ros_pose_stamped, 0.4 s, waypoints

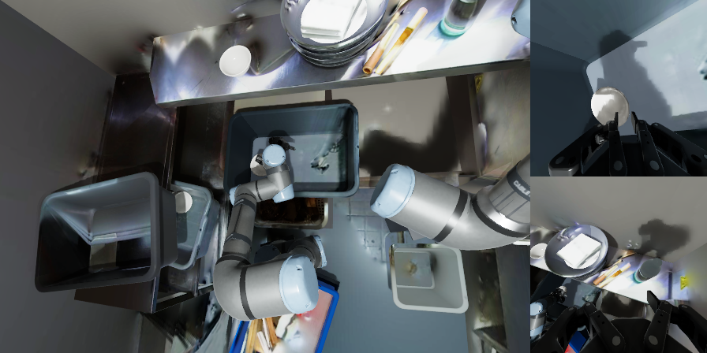R 371 -362 721, 50 0 -87, -2 -100 -1, 87. L 386 215 91, 22 26 -94, -61 -72 -34, 30. Camera -3 -1 1206, 29 21 -93, -27 -92 -29
right_pose: {position: {x: 0.3710, y: -0.3622, z: 0.7205}, orientation: {x: -0.967, y: 0.009, z: -0.256, w: 0.001}}
right_gripper: {position: 0.0875}
left_pose: {position: {x: 0.3857, y: 0.2150, z: 0.0912}, orientation: {x: -0.925, y: 0.339, z: -0.060, w: 0.162}}
left_gripper: {position: 0.0295}

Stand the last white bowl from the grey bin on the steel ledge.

left_pose: {position: {x: 0.3908, y: 0.2220, z: 0.0422}, orientation: {x: -0.925, y: 0.339, z: -0.058, w: 0.161}}
